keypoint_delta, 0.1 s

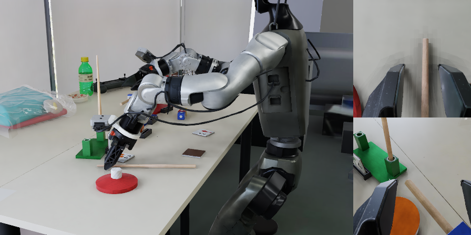R -143 261 1261, -77 35 -53, -58 -3 82, 52. L -165 388 955, -50 87 1, 1 0 100, 28. Camera 400, 0 27 96, 100 0 0

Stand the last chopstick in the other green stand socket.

R500500500503500496498500503 L500502502502500506501500497
